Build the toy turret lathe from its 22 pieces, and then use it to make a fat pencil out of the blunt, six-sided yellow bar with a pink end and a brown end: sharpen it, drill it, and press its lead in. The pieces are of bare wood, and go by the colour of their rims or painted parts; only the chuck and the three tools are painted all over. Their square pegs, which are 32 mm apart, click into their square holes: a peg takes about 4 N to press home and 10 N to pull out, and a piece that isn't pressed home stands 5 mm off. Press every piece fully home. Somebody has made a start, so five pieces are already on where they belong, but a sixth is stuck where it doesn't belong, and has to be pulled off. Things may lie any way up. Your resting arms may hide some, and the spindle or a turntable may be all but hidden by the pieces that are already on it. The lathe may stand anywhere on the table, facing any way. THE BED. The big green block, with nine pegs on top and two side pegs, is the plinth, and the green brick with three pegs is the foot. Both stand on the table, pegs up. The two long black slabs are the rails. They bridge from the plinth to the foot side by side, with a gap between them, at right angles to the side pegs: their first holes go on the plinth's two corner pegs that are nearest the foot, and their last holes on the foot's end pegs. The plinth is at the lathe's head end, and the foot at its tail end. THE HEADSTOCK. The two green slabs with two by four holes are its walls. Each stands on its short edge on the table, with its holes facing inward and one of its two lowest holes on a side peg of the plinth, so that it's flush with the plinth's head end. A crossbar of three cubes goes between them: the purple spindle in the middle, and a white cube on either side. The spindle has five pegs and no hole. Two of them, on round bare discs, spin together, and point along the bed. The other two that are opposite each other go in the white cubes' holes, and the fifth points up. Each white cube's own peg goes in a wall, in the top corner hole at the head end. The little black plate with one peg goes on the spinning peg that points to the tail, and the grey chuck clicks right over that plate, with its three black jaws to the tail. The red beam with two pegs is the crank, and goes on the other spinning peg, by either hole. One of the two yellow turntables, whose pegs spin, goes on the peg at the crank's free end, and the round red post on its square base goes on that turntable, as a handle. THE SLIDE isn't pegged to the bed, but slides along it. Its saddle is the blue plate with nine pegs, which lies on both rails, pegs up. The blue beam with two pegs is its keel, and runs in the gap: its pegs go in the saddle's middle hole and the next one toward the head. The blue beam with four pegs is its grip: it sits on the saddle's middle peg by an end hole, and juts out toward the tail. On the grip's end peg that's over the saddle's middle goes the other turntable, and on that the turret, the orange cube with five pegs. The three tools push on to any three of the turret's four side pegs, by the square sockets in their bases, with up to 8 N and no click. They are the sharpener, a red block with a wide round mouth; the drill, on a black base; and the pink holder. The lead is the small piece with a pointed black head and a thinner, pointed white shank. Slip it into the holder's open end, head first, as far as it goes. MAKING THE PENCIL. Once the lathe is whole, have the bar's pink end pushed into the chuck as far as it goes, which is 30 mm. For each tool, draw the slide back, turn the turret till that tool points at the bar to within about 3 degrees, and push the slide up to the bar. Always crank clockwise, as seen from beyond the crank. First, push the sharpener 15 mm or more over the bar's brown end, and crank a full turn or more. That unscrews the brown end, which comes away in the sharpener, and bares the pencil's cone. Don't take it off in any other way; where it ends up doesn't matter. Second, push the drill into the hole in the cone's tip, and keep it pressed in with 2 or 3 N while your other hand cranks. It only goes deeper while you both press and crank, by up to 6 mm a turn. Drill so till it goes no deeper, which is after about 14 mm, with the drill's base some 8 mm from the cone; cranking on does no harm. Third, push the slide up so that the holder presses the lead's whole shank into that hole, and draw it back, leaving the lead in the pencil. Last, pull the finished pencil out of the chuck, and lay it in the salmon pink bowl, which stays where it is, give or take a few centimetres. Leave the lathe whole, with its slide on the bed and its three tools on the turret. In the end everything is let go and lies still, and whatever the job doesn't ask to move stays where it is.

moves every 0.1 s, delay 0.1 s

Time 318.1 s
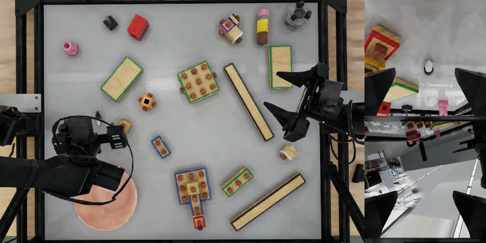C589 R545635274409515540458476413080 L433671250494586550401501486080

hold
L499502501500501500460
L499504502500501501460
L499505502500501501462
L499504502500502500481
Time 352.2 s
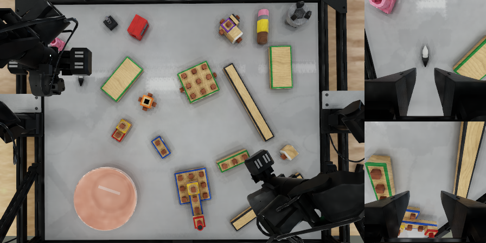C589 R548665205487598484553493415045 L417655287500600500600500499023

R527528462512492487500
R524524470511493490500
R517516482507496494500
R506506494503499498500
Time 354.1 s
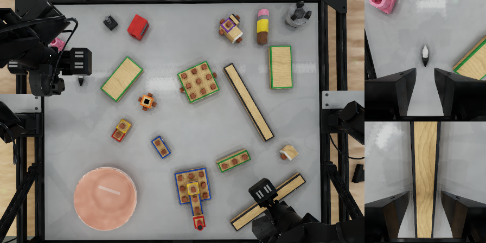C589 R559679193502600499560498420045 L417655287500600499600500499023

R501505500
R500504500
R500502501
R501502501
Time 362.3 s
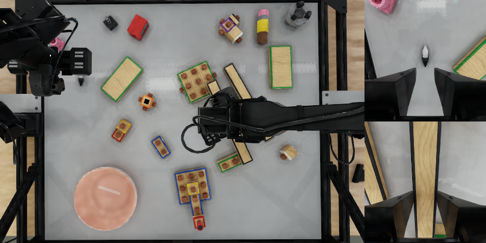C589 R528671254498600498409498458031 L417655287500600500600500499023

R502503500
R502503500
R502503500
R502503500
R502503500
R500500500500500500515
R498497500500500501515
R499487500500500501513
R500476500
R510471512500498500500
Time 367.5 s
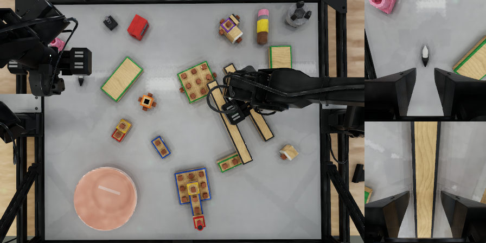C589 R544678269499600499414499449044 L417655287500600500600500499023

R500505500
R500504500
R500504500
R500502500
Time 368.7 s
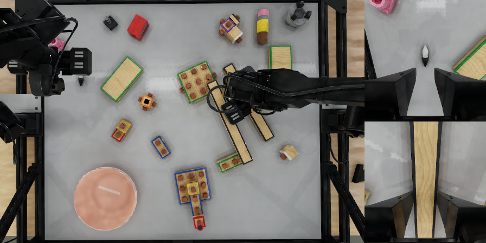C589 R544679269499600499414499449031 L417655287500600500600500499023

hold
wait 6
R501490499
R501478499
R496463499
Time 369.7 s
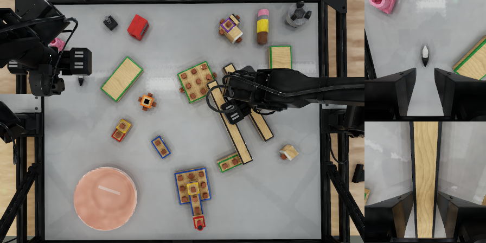C589 R544676269499600499414499449031 L417655287500600500600500499023

R493454498500501501490
R482452493500503501490
R474456488500505500490
R482474491500503500490
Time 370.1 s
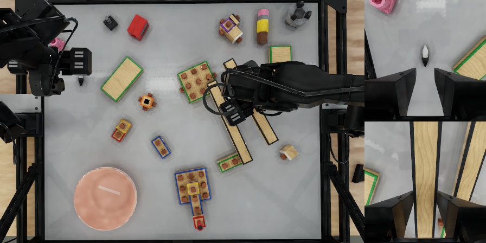C589 R537658267499600499412499452031 L417655287500600500600500499023

R494492497
hold
hold
hold
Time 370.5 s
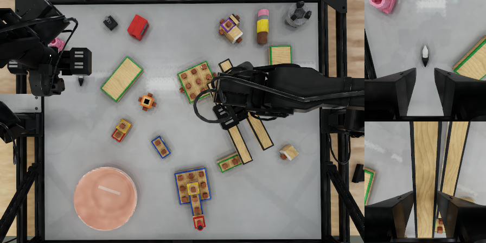C589 R536656266499600499412499453031 L417655287500600500600500499023

hold
R493502496
R473508485499502501490
R454517471499503501490
R446524460499503501490
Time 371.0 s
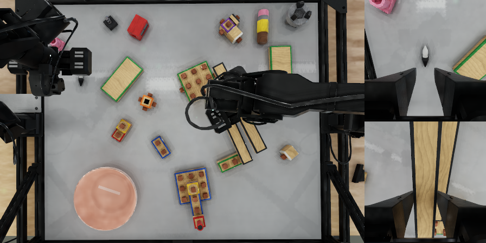C589 R527659260499600499411499455031 L417655287500600500600500499023

R452526458
R468520469500502500490
R487509486
R497502498
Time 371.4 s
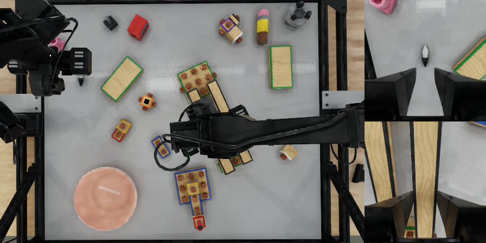C589 R514668247499600499410499457031 L417655287500600500600500499023

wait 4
R499500500
R500501501
R500502501
R500503501
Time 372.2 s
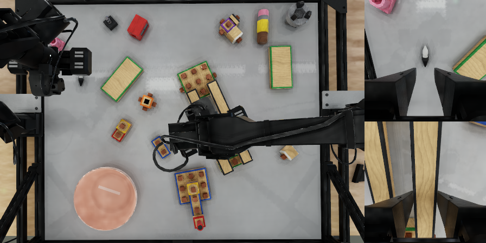C589 R514668248499600499410499457031 L417655287500600500600500499023

R500503500
R500503501
R500503501
hold
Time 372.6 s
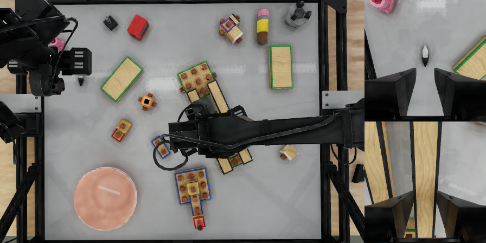C589 R514669248499600499410499457031 L417655287500600500600500499023

hold
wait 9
R500502499
R500504500
R501503500
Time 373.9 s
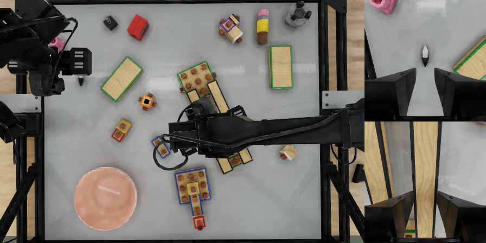C589 R514670248499600499410499457031 L417655287500600500600500499023

R501503500
R500504500
R500503500
R501504500
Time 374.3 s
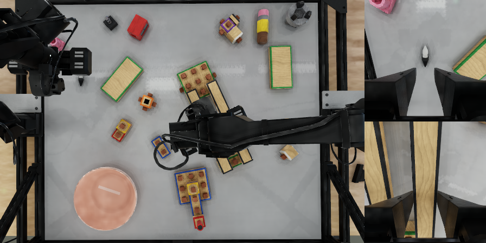C589 R514670248498600499410498457031 L417655287500600500600500499023

R502506499
R502505500
R502505500500500498490
R502505500
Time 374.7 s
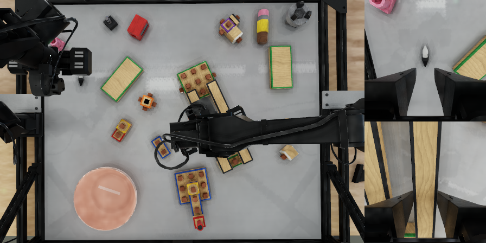C589 R514671248498600499410498457031 L417655287500600500600500499023

R502504500
R502503500
R502504500
R502504500
R502504500
R502504500
R502504500
R502504500
R502504500
R500500499500500500515
R499497499500500501515
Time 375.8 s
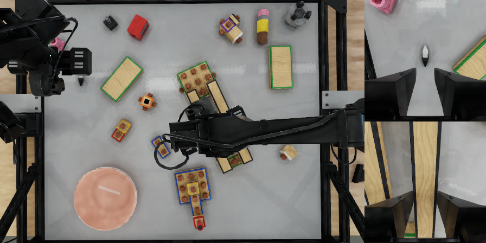C589 R514671248498600499410498457032 L417655287500600500600500499023

R500487500500500500514 L509491500499499498516
R500476500 L517483500498498497516
R501461498501500501500 L528471499497496496518
R502454495 L534464497496494495509
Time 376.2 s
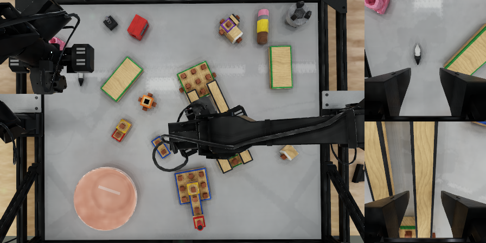C589 R514663248498600500410499457045 L423649287504600498600496501042

R503451483506499504500 L537458493495494494505
R505453473510499506500 L535457488494494495500
R503472481507499505500 L522474492496496497500
R501491494 L507492498
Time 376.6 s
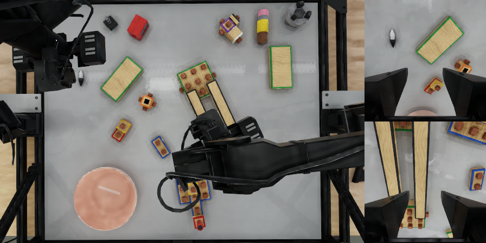C589 R515646240492599509411497455045 L436634284512599492599489510046

L500502501
hold
hold
hold
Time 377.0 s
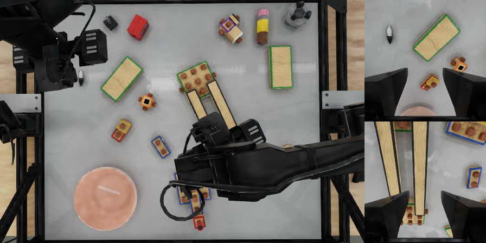C589 R514646240491599509411497454045 L436634284511599491599490510047

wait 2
R501498494503499501500
R504491479508495506500
R508482461513492512500
R513474449514489518500
R517471447513489521500
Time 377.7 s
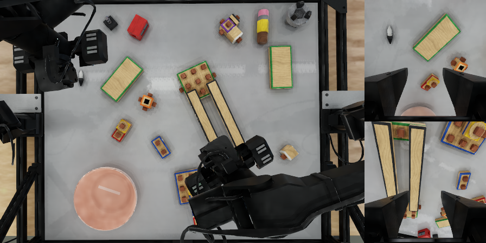C589 R518640227476595521417491444045 L436634284511599491599490510047

R517473454509490520500
R513481470505494514500
R505491489501498507500
R501497499
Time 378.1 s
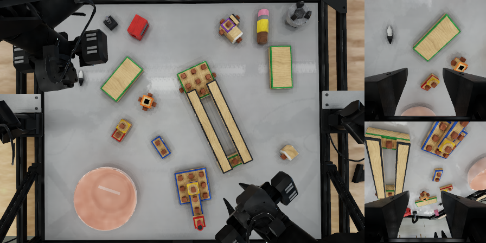C589 R523633214455585525426480435045 L436634284511599491599490510047

hold
hold
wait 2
L507501498499500499500
L525503493497499497500
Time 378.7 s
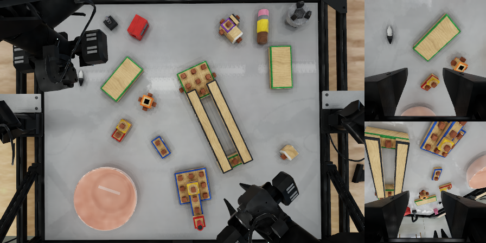C589 R523632214454585525426479436045 L437634284511599491599490510047

L549508484493498494500
L570513470487497492500
L584519453483498491500
L590524435479498493500
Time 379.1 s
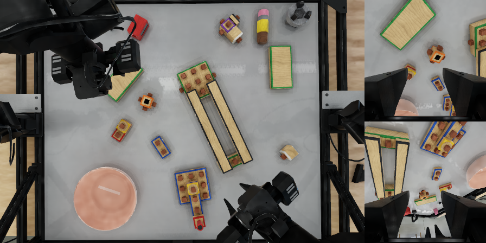C589 R523632214454585525426479436045 L462640274521595477597482515047

L586529419476499496500
L575532406475500500500
L559534399476502504500
L542534400478503506500
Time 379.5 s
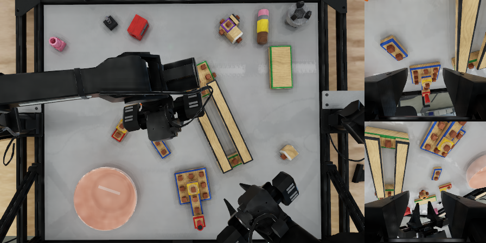C589 R523632214454585525426479436045 L494653239523582447597486521047

L526531411481504507500
L514525431485504506500
L505515459491503505500
L502506484496501502500
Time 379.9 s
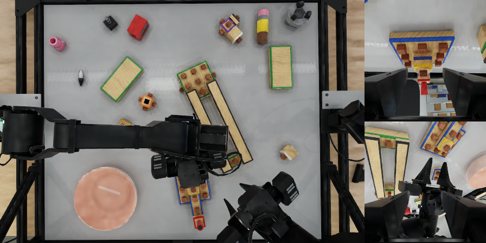C589 R523632214454585525426479436045 L501664210514570430598499518047

L501500497
hold
hold
hold
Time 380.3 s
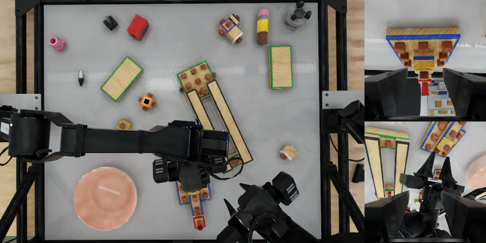C589 R523632214454585525426479436045 L502664210514569429598498518047

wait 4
L501501498
L500503496
L500504496
L500504497
L500504498
L500504497
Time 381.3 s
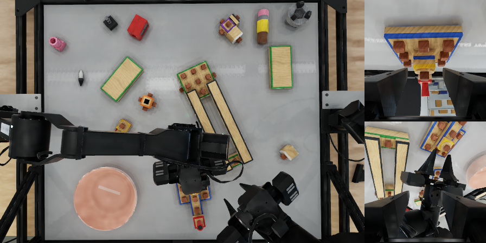C589 R523632214454585525426479436045 L502665208514569429598498518047

L500505496
L500505496
L500504498
L500504498
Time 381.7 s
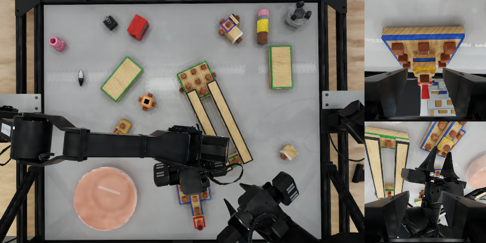C589 R523632214454585525426479436045 L502666207514569429598498518047

L501505497
L501505496
L501504496
L500503497
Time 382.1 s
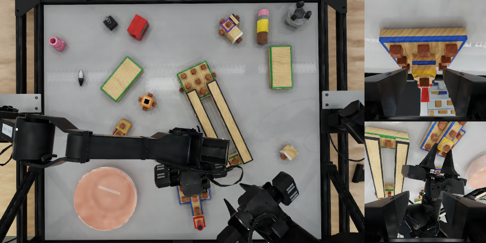C589 R523632214454585525426479436045 L502668205514569429598498518047

L500502499
L500502500
L500502500501500501460
L500501500501500500460
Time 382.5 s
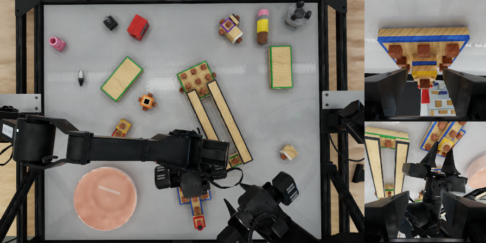C589 R523632214454585525426479436045 L502668205514570430598499518034

L500501501500500500466
L500501500500500500470
L500501500500500501470
L500500500500500500470
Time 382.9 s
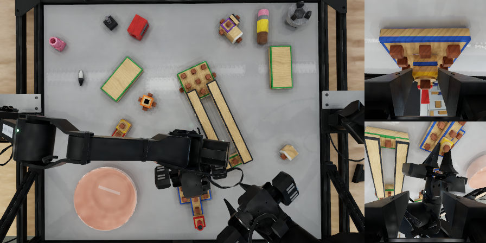C589 R523632214454585525426479436045 L502668205514570430598499518031

hold
hold
hold
hold
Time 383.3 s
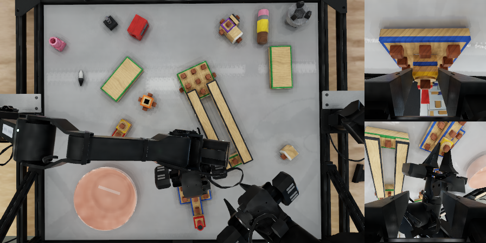C589 R523632214454585525426479436045 L502668205514570430598499518031

hold
L498493508
L497485516
L493472525500495500490
L489463528500491500490
L480464531500487500490
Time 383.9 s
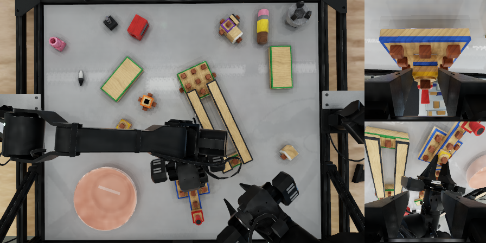C589 R523632214454585525426479436045 L499659214517570431597499524031

L475468533501484500490
L479484524500487500490
L486496514500492499490
L489503509500495499490
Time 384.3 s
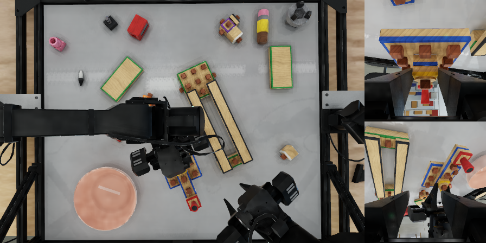C589 R523632214454585525426479436045 L491652223529570435592499540031

L489502508500494499490
L490501509499494500490
L491502508499495500490
L492501507500496499490
